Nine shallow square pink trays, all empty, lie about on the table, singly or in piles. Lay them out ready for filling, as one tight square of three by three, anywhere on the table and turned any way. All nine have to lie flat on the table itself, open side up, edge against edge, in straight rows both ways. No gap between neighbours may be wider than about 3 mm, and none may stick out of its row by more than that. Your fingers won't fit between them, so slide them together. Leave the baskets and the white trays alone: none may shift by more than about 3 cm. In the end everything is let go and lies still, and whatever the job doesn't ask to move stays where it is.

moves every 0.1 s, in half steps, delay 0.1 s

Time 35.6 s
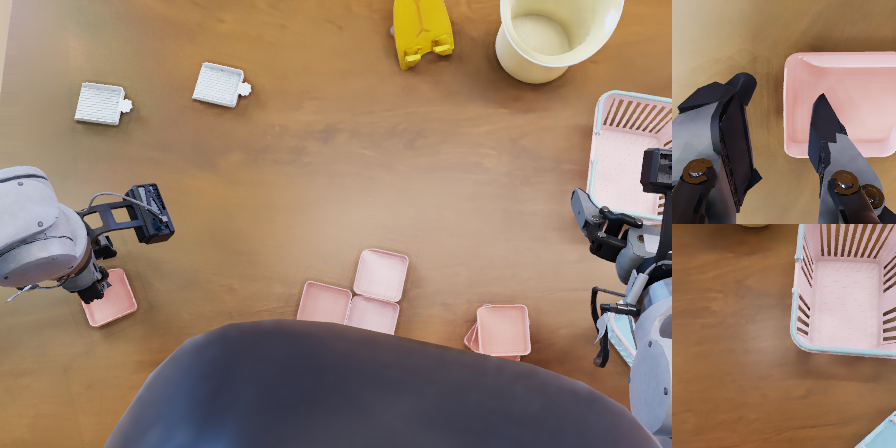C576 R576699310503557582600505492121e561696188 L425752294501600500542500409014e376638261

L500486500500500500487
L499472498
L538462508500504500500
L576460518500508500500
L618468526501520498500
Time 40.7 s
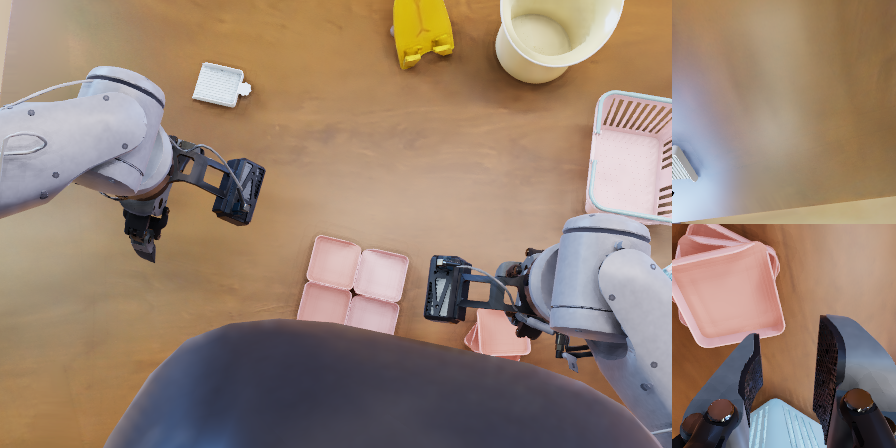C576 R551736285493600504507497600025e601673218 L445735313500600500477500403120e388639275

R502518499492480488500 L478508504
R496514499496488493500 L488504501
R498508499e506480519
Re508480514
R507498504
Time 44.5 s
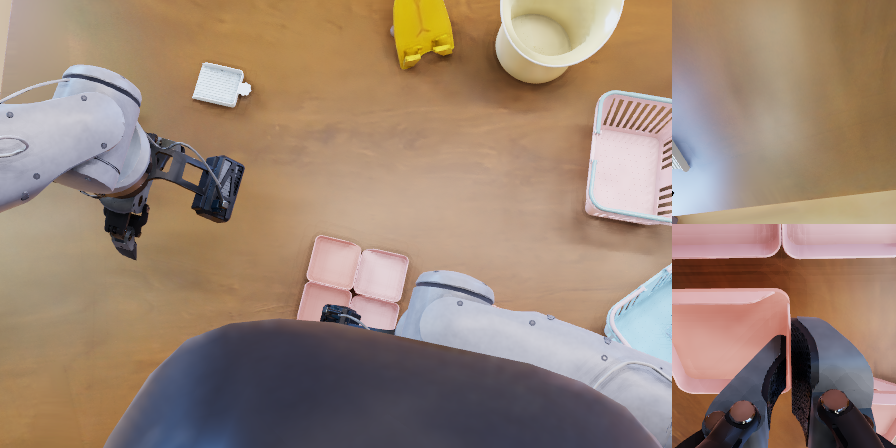C576 R525747270499600499524501597001e594664240 L442736313500600500477500403120e386639273

hold
hold
R504510499
R507520496
R509526495
R508530493e499490511
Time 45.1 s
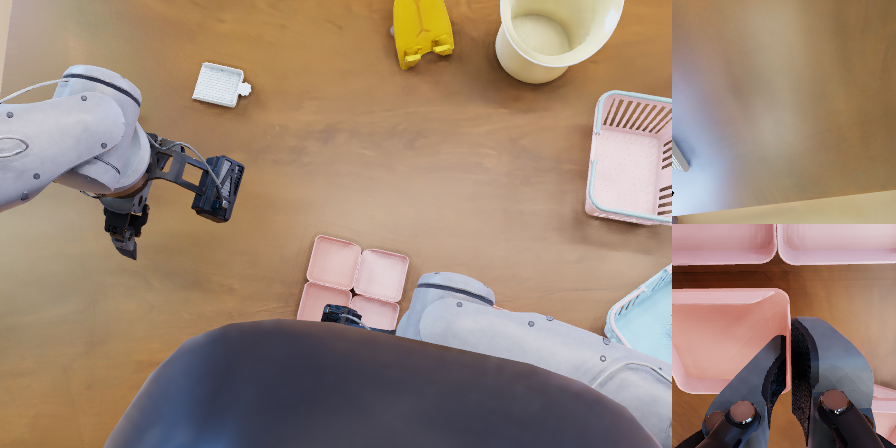C576 R525749270498600500524501597001e594663240 L442736313500600500477500403120e386639273

R503522497e495486518
R499510502
R491504505
R488502503
R490502501e490490517
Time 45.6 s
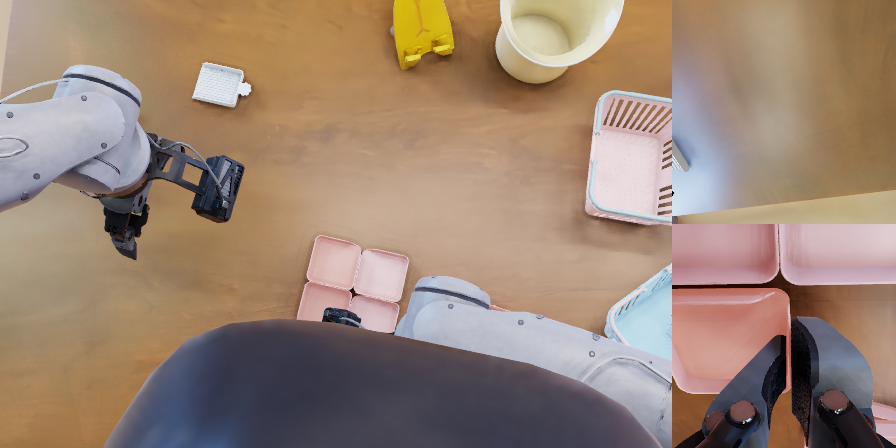C576 R524752270499600499524501597001e593662242 L442736313500600500477500403120e386639273

R492500500e491486519
R497500503
R497500503
R496500501
hold
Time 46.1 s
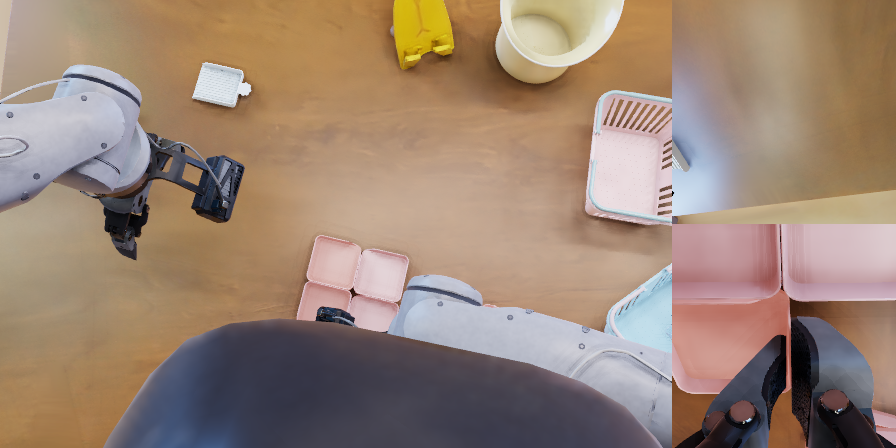C576 R523753270499600499524501597001e592660245 L442736313500600500477500403120e386639273

Re494486514
R498500501e494482516
R501498504501498498524
R500498500500498500524
R499484498500500500517
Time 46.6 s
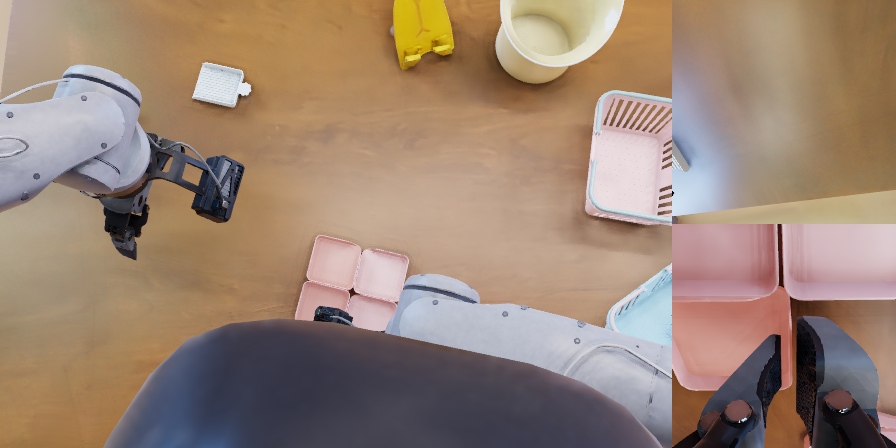C576 R523752270499600499523501597021e592658246 L442736313500600500477500403120e386639273

R499468498
R527454513
R556448527e544444495
R594454544502506499500e559438481
R613462553502506499500
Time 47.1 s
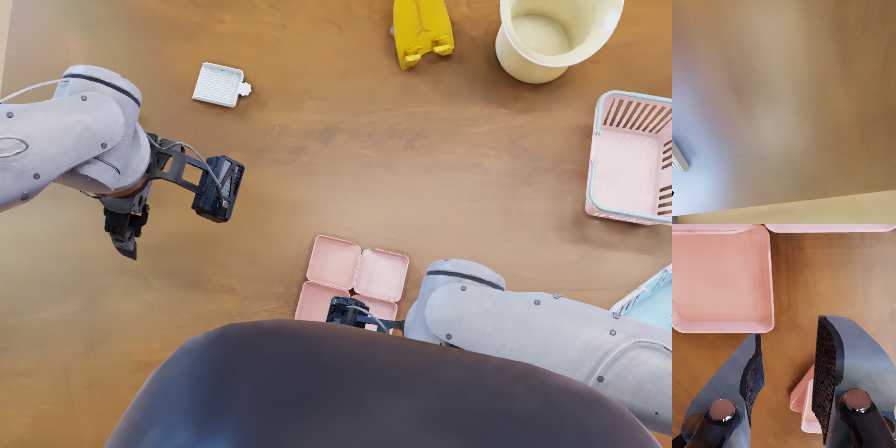C576 R531743274498600499523501597023e598652244 L442736313500600500477500403120e386639273

R615480550501508498500
R603490547501510498500
R572506531500506500500
R545514520
R519512509
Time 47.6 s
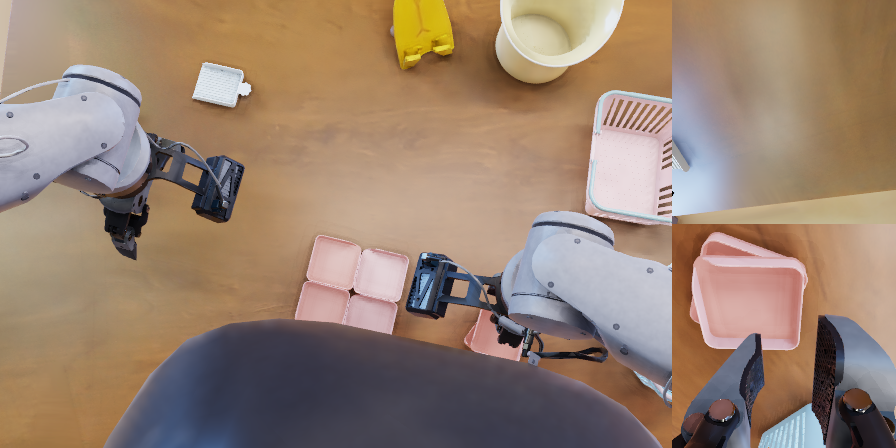C576 R552741284498600500527500596023e607645239 L442736313500600500477500403120e386639273

R508506500
R501502496
R501502496
R499502496
R499502496
hold
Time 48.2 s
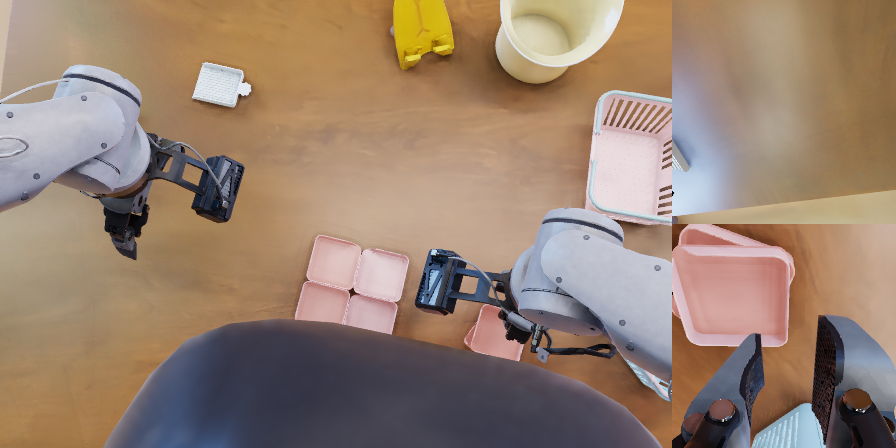C576 R553742284499600500527501596023e607645238 L442736313500600500477500403120e386639273

hold
hold
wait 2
R500510500500504500500
R500520500
R501532498499504498500
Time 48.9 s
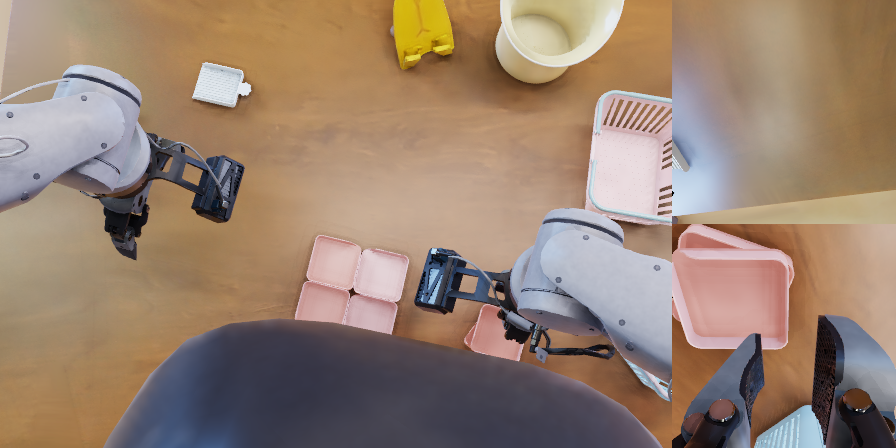C576 R553743284498600500529501596024e607645238 L442736313500600500477500403120e386639273

R501536498499504498500
R501530498
R501520498
R502512499
R502508499
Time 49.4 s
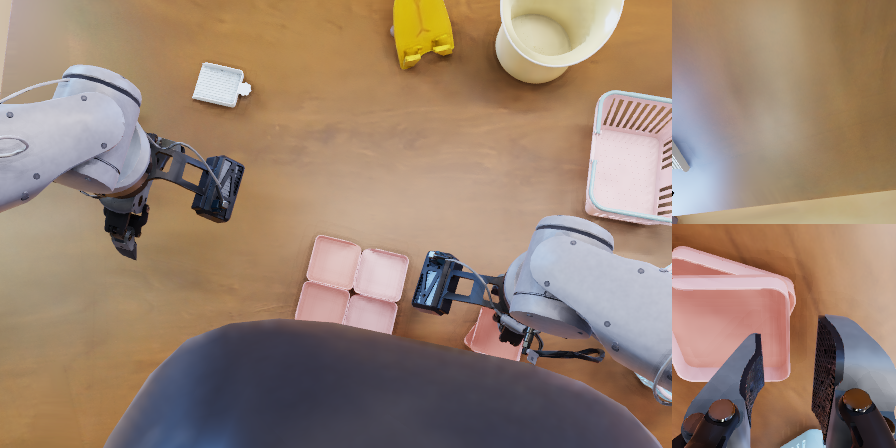C576 R553749284499600500531501595024e605648239 L442736313500600500477500403120e386639273

R502504499500500500476
R502502499500500500476
R502488499500500500487
R502472499
R462464505500498500500
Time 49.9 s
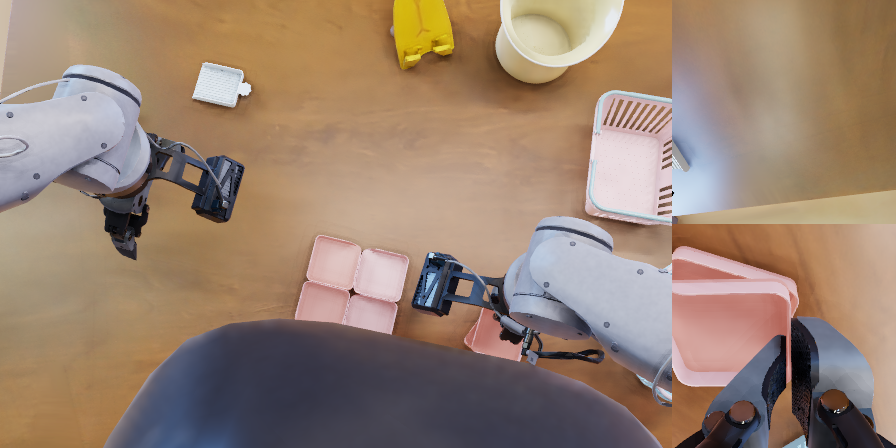C576 R553747283499600499531501595001e603648241 L442736313500600500477500403120e386639273

R424466512500496500500
R387484512501490502499
R379500514501488502499
R410516507500490500499e438532537
R440524503500492500499e456528521
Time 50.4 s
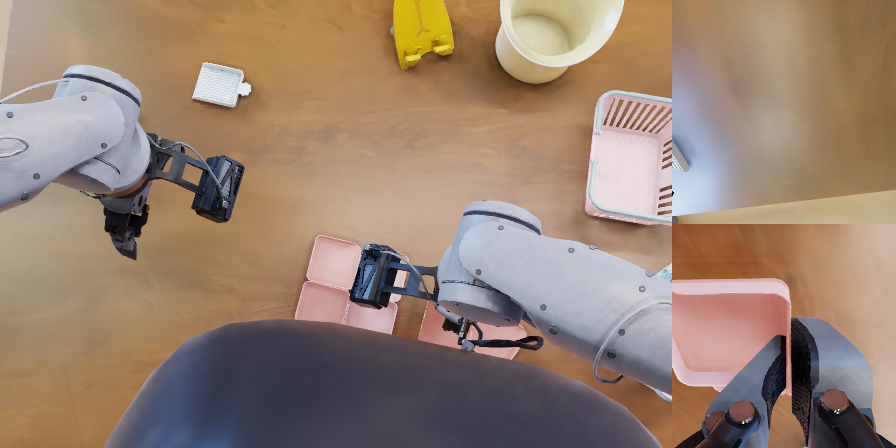C576 R531744286499600500525500597001e595650248 L442736313500600500477500403120e386639273

R475518499
R490506501
R501502502
hold
hold
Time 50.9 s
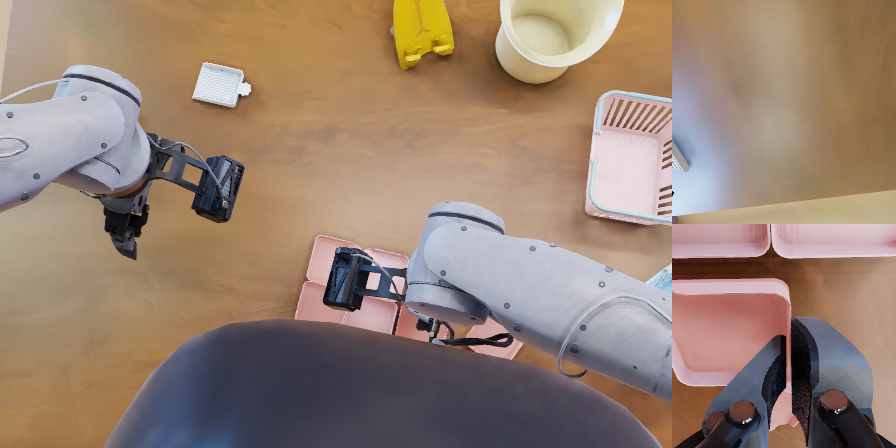C576 R528746286499600499524501597001e590653250 L442736313500600500477500403120e386639273

hold
R504512499
R508520500
R510526499
R506526500
R499518496
R491510492
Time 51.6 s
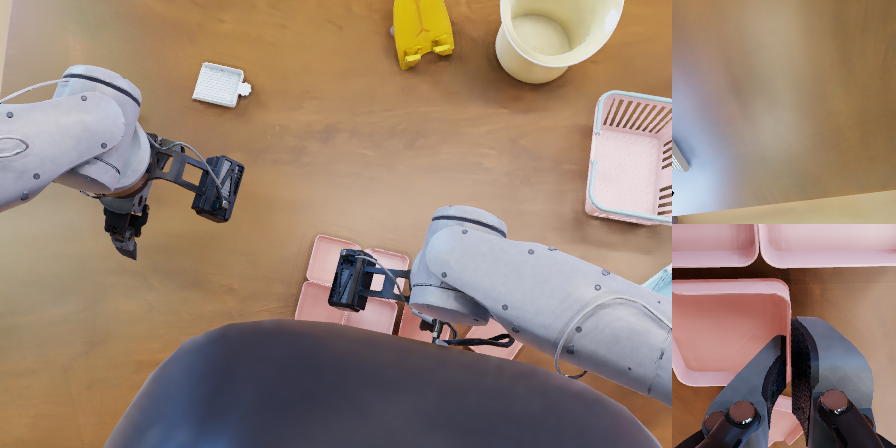C576 R529752286499600499524501597001e590654250 L442736313500600500477500403120e386639273

R490506493
R491504492
R494502493
R494500493
R494500493
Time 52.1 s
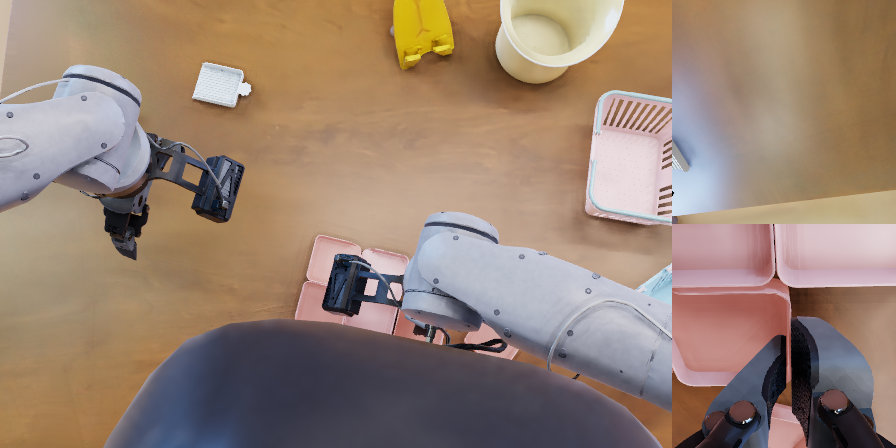C576 R527752285499600500524501597001e589655250 L442736313500600500477500403120e386639273

R494500495
R497500497
R497500497
R499500496500502500524
R499498496500500500524
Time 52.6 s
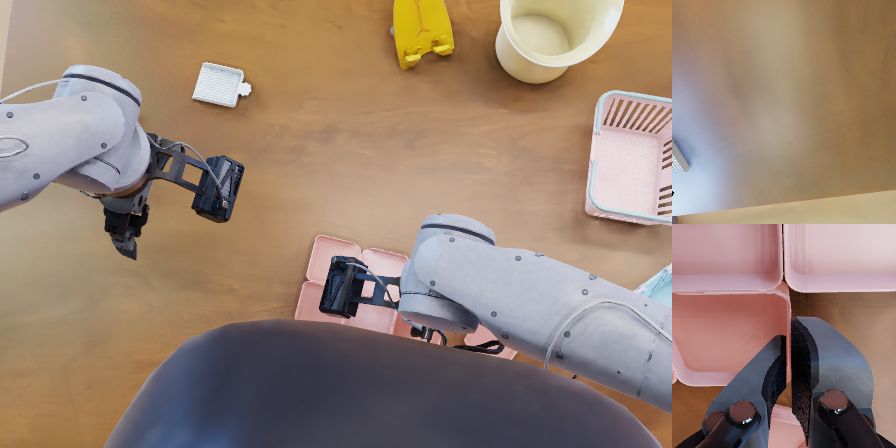C576 R527752285499600500524500597006e589655250 L442736313500600500477500403120e386639273

R499482498500500500517e504484505
R500468500e508476506
R530458504502510499500
R558458500500518500500
R593466498500534500500
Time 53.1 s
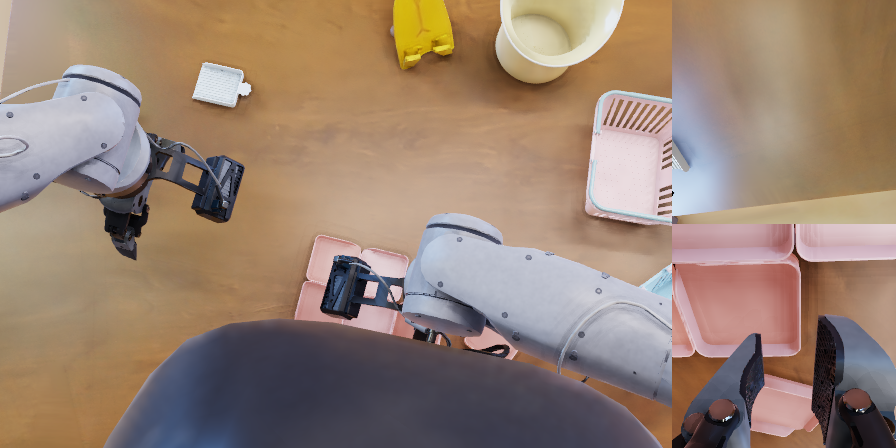C576 R531746283499600499529502596023e594651248 L442736313500600500477500403120e386639273

R609474495502544499500
R607490494502548499500
R594498494502546499500
R563510494500534500500
R538516495500524500500
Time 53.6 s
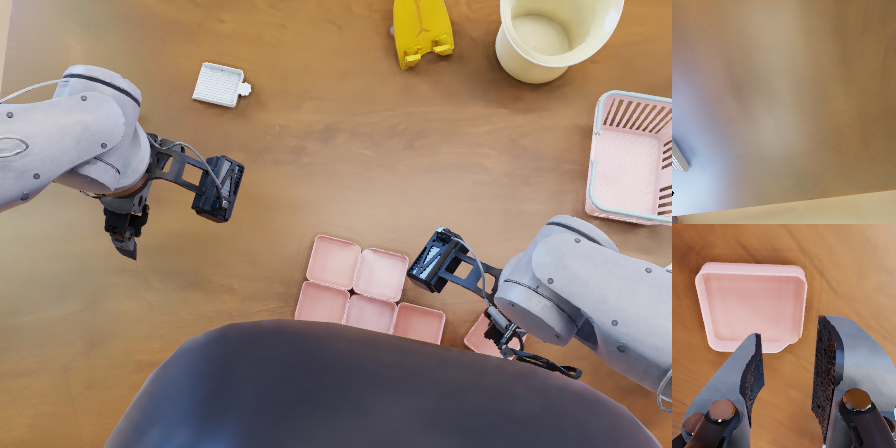C576 R553744282499600500561500579023e607647237 L442736313500600500477500403120e386639273

R516512497500512500500
R508504500
hold
hold
R501510502500498500500
R501520502500496500500
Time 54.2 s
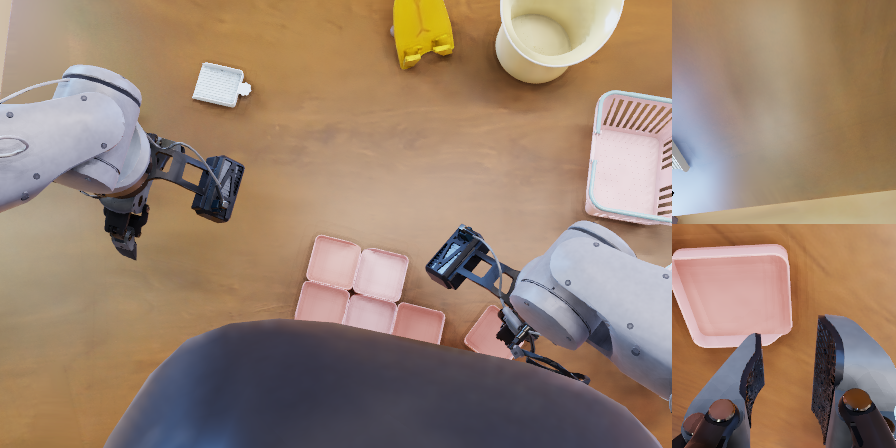C576 R555746282499600500564501577023e608648235 L442736313500600500477500403120e386639273

R498530501500494500500
R498534499
R499528498
R499518498
R500510500
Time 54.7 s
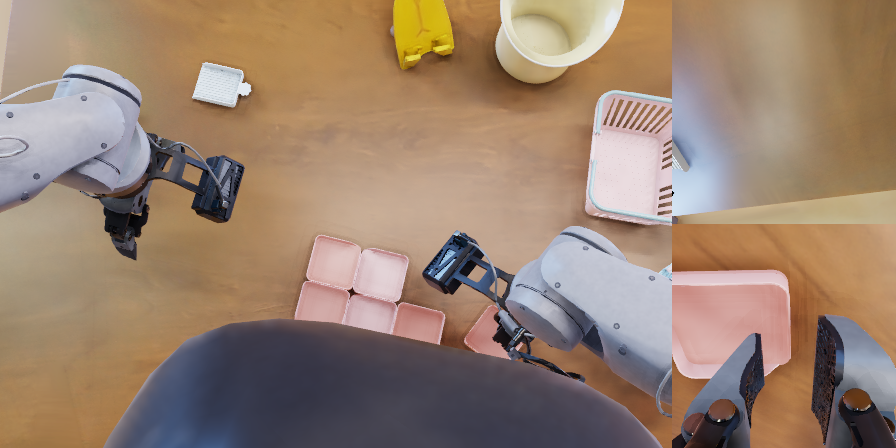C576 R555752282499600500562501578023e606651236 L442736313500600500477500403120e386639273

R501506502
R501502502500498500476
R498500501500498500476
R498486501500500500488
R501470502
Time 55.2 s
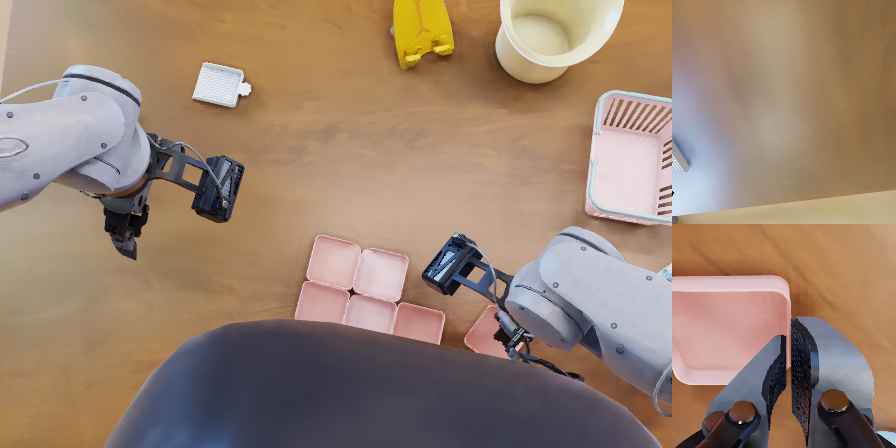C576 R554752281499600499562501579001e605651237 L442736313500600500477500403120e386639273

R478458523502492499500
R458456541502484499500
R425466564502470501499
R412478578502460501499
R413492573502458501499
